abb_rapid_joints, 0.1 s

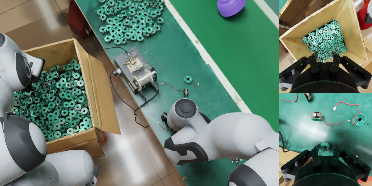R joints 28 11 12 -157 -10 168 30, 291 -47 26, 0 0 -100, -43 -90 0, 50. L joints 25 -12 13 -155 4 143 77, 318 555 155, 0 0 -100, -100 -4 0, 55. Camera 31 42 1192, 31 8 -95, 24 -97 0
T_ROB_R: MoveAbsJ [28.1,11.4,11.6,-156.6,-10.3,167.6,29.7], vmax, fine, tool0;
T_ROB_R: g_MoveTo 50.1;
T_ROB_L: MoveAbsJ [25.4,-11.8,13.0,-154.5,4.2,142.7,77.4], vmax, fine, tool0;
T_ROB_L: g_MoveTo 54.6;

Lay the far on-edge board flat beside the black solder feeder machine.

T_ROB_R: MoveAbsJ [32.3,9.6,7.1,-155.2,-15.8,164.1,38.9], vmax, fine, tool0;
T_ROB_R: g_MoveTo 50.3;
T_ROB_L: g_MoveTo 55.2;
